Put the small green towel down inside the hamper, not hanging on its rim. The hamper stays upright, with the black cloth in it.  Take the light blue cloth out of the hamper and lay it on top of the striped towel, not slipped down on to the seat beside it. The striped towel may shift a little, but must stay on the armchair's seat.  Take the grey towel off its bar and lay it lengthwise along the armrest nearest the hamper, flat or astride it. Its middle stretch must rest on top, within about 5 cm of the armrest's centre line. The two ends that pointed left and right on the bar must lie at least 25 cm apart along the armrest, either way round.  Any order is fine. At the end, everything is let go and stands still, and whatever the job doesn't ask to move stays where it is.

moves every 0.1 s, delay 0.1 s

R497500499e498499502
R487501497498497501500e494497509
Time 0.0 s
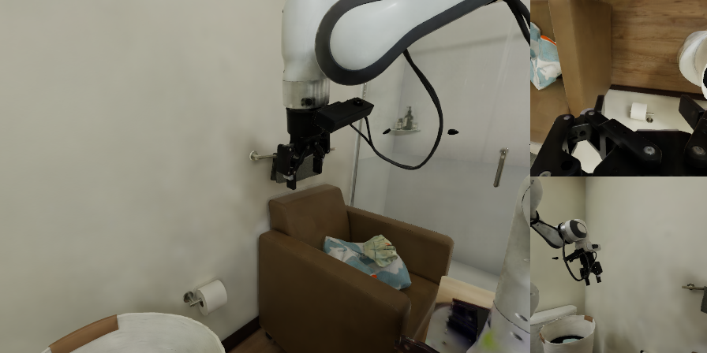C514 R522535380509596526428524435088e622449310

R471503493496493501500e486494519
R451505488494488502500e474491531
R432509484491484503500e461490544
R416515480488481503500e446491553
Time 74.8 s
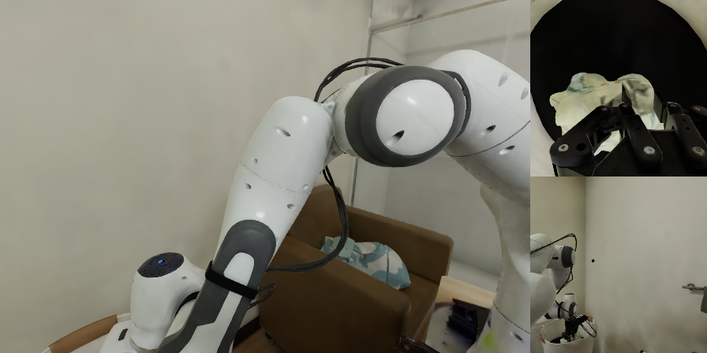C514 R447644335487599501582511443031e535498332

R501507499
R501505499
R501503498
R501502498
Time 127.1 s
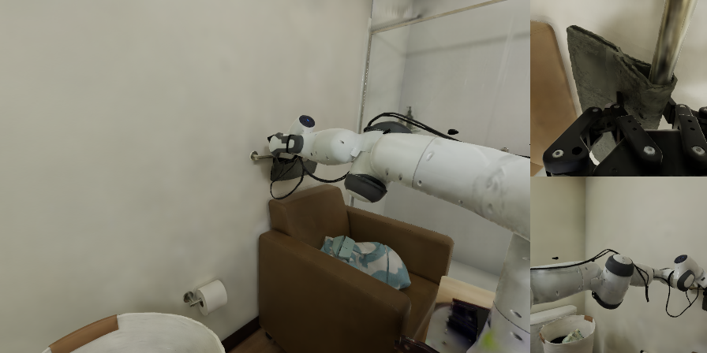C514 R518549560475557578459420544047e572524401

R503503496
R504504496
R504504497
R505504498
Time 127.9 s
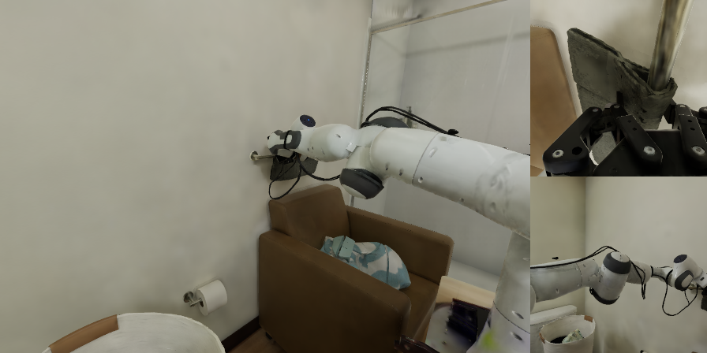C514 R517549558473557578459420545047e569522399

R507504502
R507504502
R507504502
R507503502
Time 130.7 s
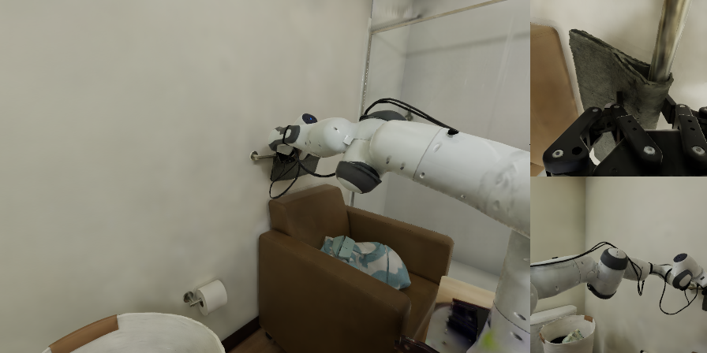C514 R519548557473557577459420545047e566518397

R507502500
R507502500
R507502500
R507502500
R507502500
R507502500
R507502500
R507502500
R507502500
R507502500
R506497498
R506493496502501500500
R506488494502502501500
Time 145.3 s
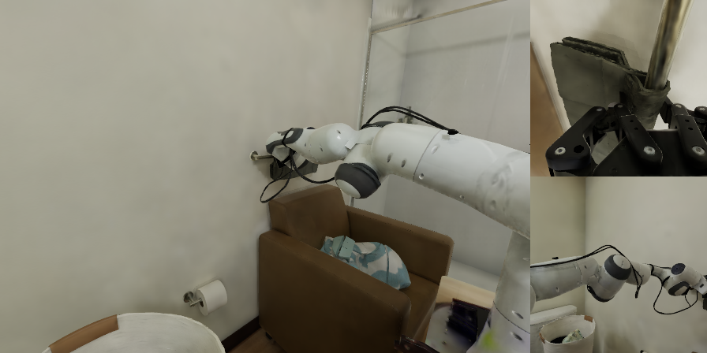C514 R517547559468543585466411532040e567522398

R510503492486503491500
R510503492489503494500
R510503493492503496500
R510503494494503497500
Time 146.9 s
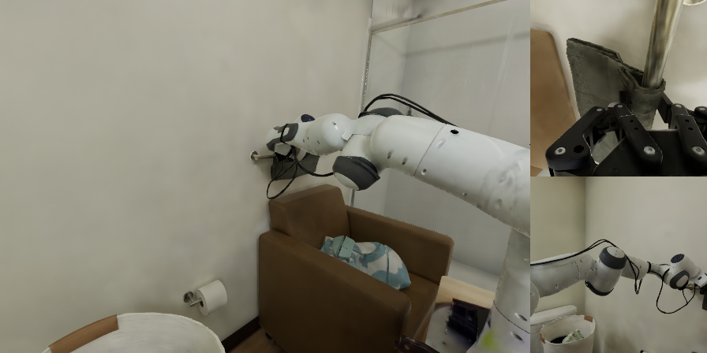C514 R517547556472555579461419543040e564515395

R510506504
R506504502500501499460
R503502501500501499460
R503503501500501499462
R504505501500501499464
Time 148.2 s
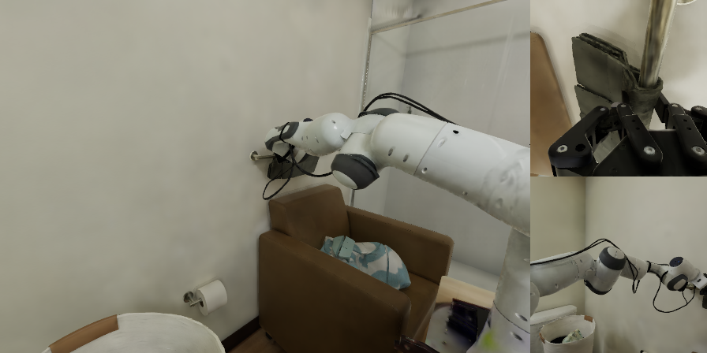C514 R517545555469544584468412535034e564515395

R506497498514501513490
R506497498513502512490
R506497499510503508490
R506497499506503504490
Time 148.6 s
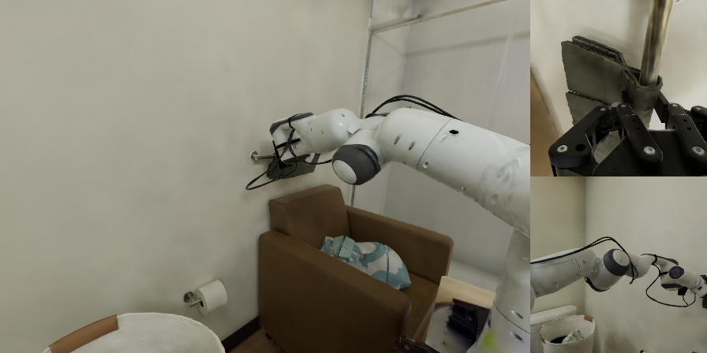C514 R517545555462530587478405523034e566515396

R507497499500504499490
R507497499495505495490
R507497499493505493490
R507498498492505493490
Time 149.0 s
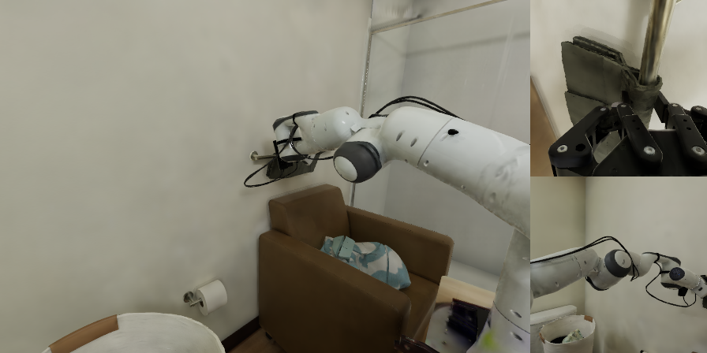C514 R517545555463534586474407525034e566514396

R507498498490505492490
R507497498488504490490
R507497498486503489490
R507497498487502490490
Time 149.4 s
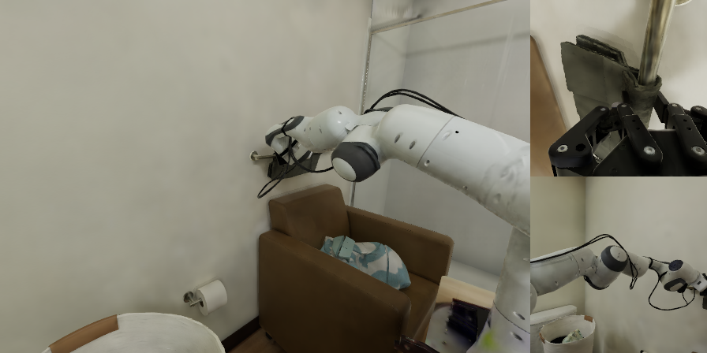C514 R517545554469547583465413536034e564512394

R506498499490502492490
R506499500494502494490
R505500501497502496490
R505501502
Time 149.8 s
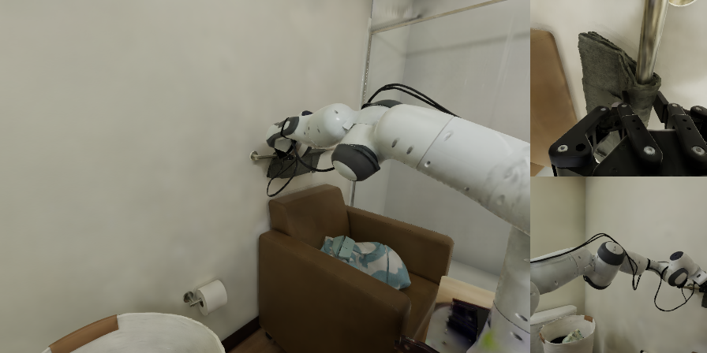C514 R517544554473556579460419544033e563510393

R505502502
R505502502
R505502502
R505502503
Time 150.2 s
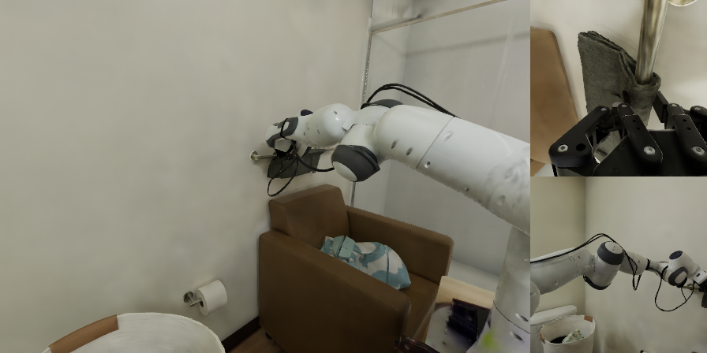C514 R517543554474556579460420544033e563510393

R505502503
R505502503
R505502503
R505502503
R505502503
R505502503
R504501501
R504499499
R504498498
R505496497
R505496497
R505496497
R504496497
R504497497
R504497497
R504497497
R504497497
R504497497
R504497497
R504497497
R504497497
R504497497
R504497497
R504496498497500498490
R504496498494500495490
R504496498491500493490
R504496499490500491490
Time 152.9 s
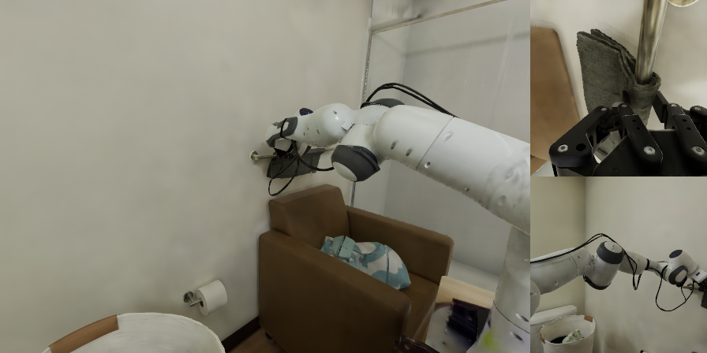C514 R517543553476560577457423547033e563510393

R503497500490500491490
R503498500490500491490
R503500502493499494490
R502502503496499496490
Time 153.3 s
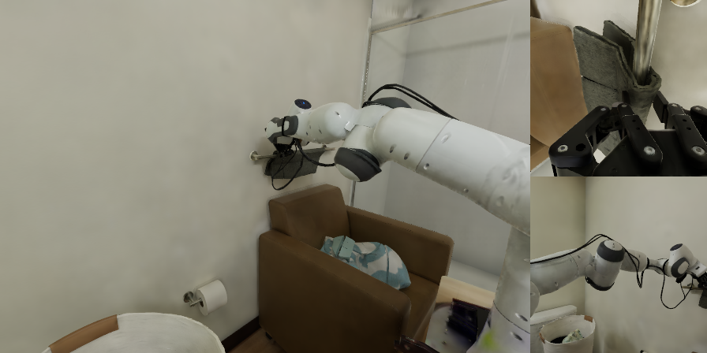C514 R518541552482568571452431554033e565510395

R501504504
R500505504
R500506504
R500506504
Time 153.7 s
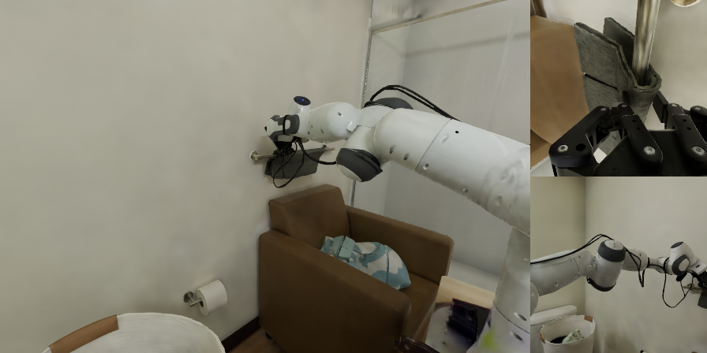C514 R518540552482569570451432555033e566510395

R500506504
R500506504
R500506504
R500506504
R500506504
R500506504
R500506504
R503500501
R505493498
R507487494
R510481491
R511476489
R512473487
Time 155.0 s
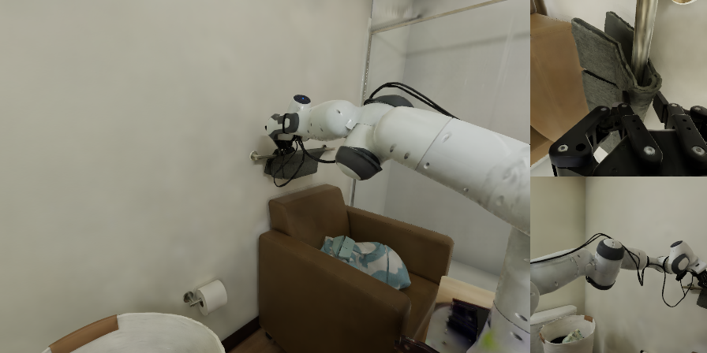C514 R520538551484569570451432555033e565507393

R510470486
R509470485
R508463485501498501490
R507455484502497502490
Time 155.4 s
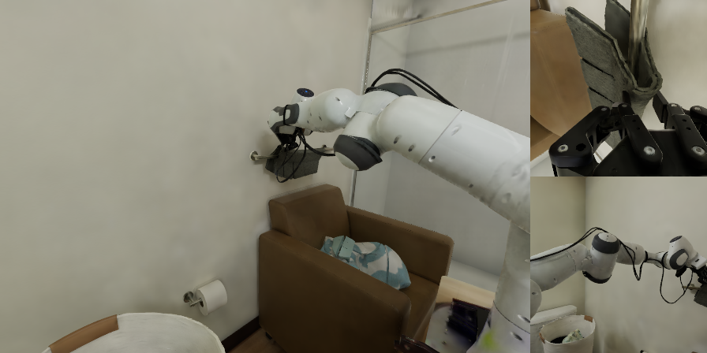C514 R524532548485570570452433557032e563500389

R504449485503496502490
R502445486504496503469
R502445487505496503473
R505446489505496502473
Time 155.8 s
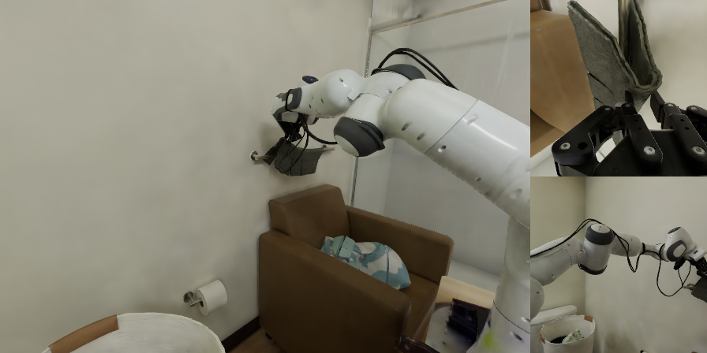C514 R527519543483569570454431557026e562491383

R503459494505496501473
R501471498505497500490
R500481502505497499490
R498485505505497499490
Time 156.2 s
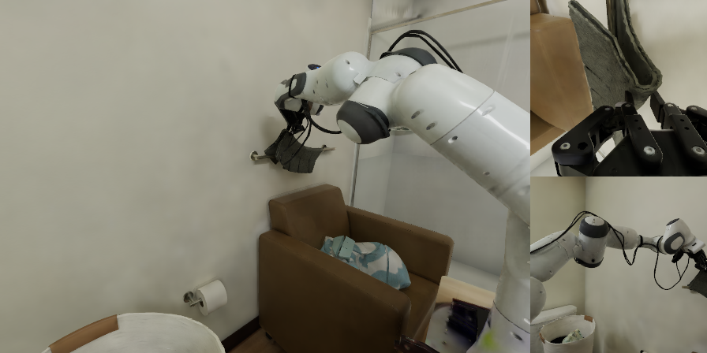C514 R528514540481569570455431557026e562487380

R498485507505497498490
R498483508506497499490
R498483508506498499490
R497485507505498500490
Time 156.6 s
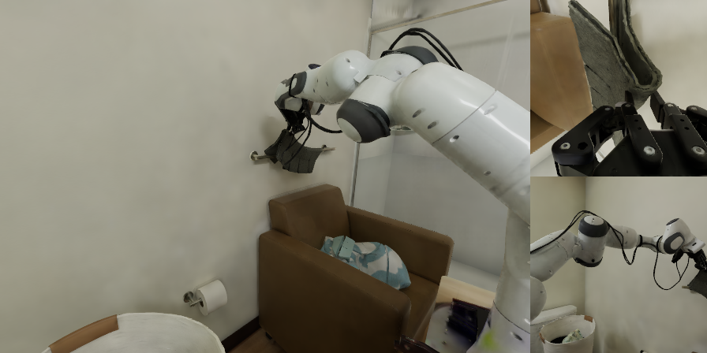C514 R528513540481568571453431555026e562486380

R496490506503499500490
R497495505
R498498505
R500501504
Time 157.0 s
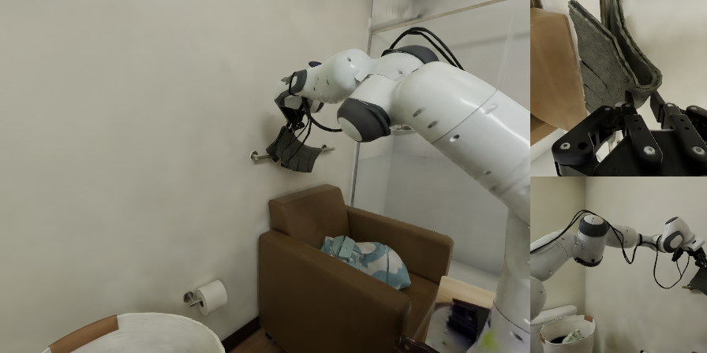C514 R527509541480566572453429552026e562486380

R500503504
R499504503
R499505502
R499504501
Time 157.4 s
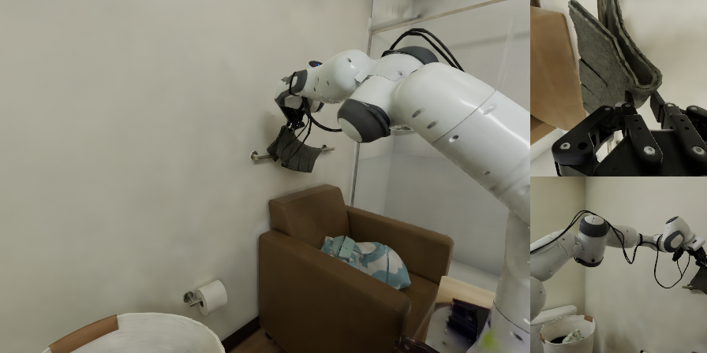C514 R527510542481566572453429552026e562487381

R499503501
hold
hold
hold
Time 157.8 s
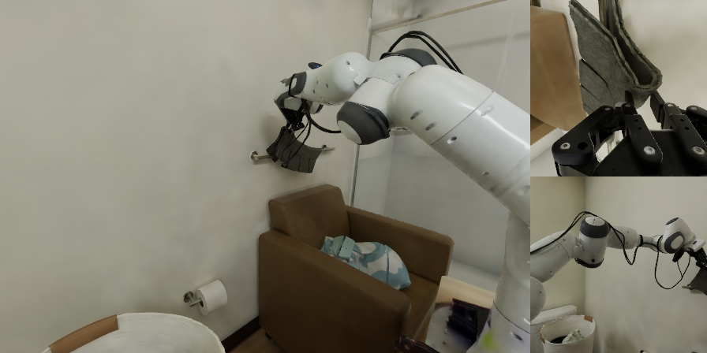C514 R527510542481566572452429552026e562487381

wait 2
R494511500
R487523502
R482534504
R480540506
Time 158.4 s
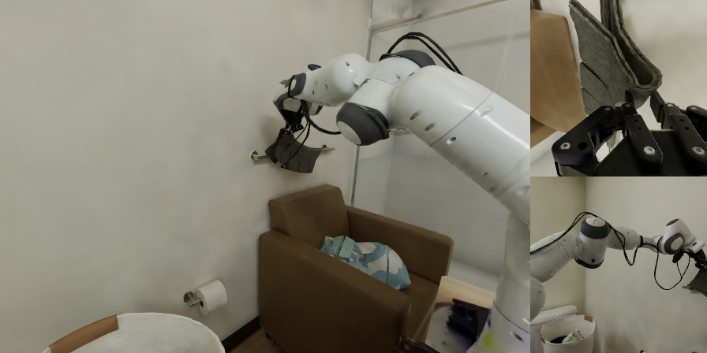C514 R525515542480567571453430553026e562489382

R481539509
R483536510
R486532510
R486542508
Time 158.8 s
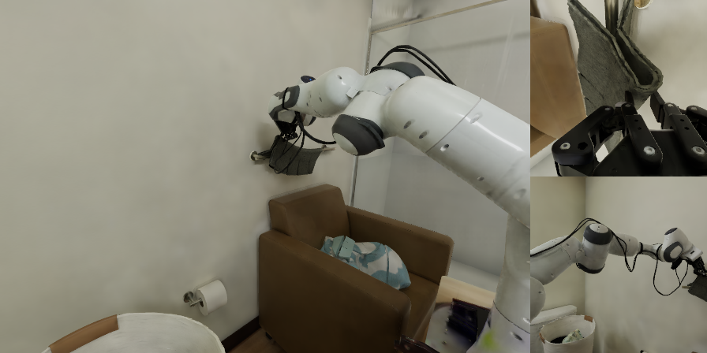C514 R519521544479565573454427551026e560494384

R489542505
R490549504498500497490
R491554503497500497490
R493558502496500496490
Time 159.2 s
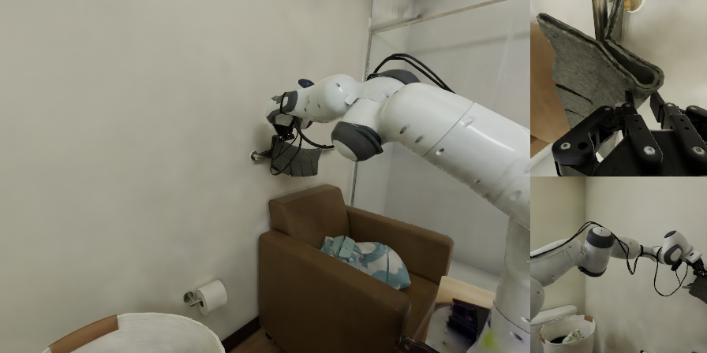C514 R516522546478561576456424548026e560497385

R497556501495500496490
R498558499493500496490e497519507
R497560499493500495490
R496562499493500495490
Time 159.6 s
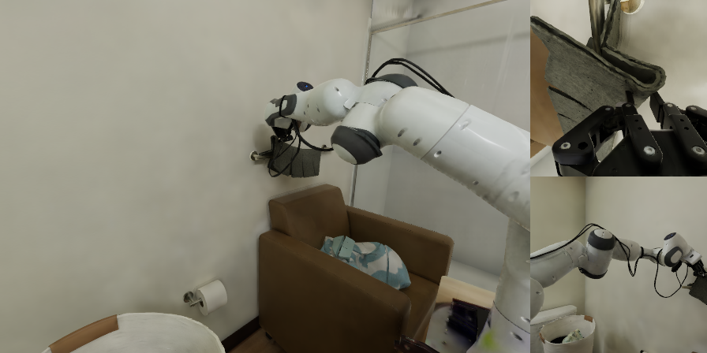C514 R516522547478561576456424548026e560499386

R495565499493500495490
R494567498493500496490
R492569498493500496490
R492569497493500496490
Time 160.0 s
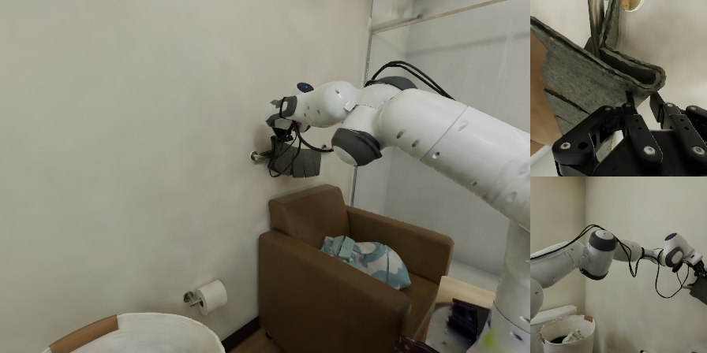C514 R516523548478561576455424547026e561500387

R492569496493500496490
R492569495492500496490
R491569495492500496490
R491568495492500496490
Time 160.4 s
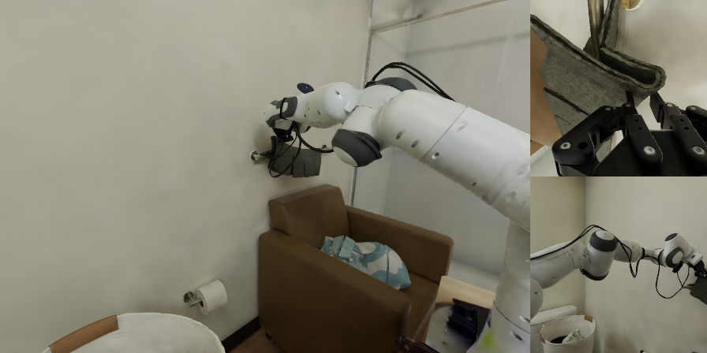C514 R516523549478560577455424547026e561500388

R491568494492500496490
R491568494492500496490
R491568494492500496490
R491568494492500496490
R491568494492500496490
R491568494492500496490
R491568493492500496490
R491568493492500496490
R491568493492500496490
R500500500500500500490
hold
R501497499
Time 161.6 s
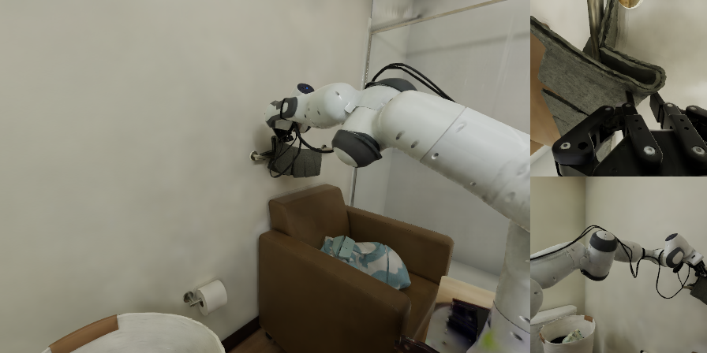C514 R517523549478560577455424547026e561500388

R500498498
R499498497
R499499497
R499499497
R504501491
R508502486498501501490
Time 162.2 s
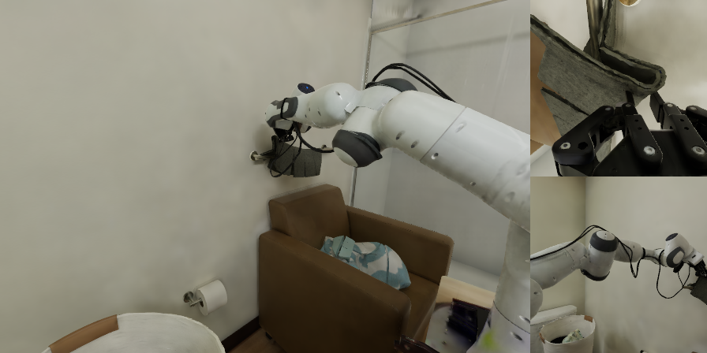C514 R517522549478560577456424547026e561500388

R513505480
R516508475
R516512473
R514515473
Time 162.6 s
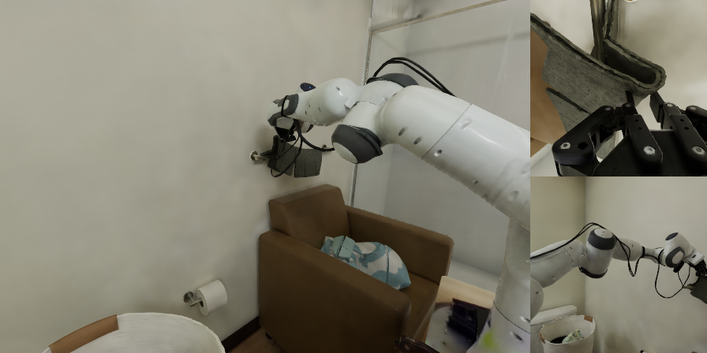C514 R520522547478559577458423547026e560497385

R512517473
R507517476497498499490
R505518477497498499490
R502519478497498499490
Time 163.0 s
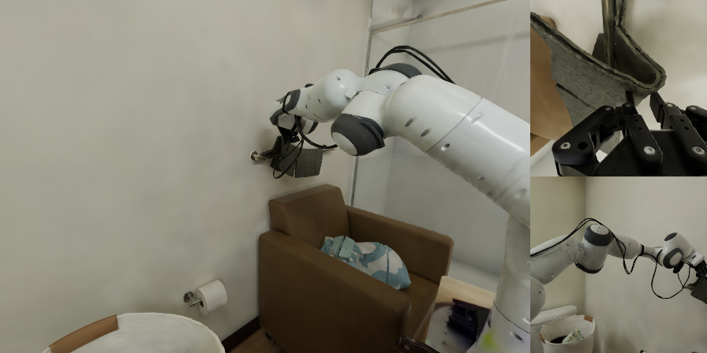C514 R524523545479559578459422547026e559493382

R501520477497498499490
R501521477497498498490
R501522477497498498490
R499521478497497498490
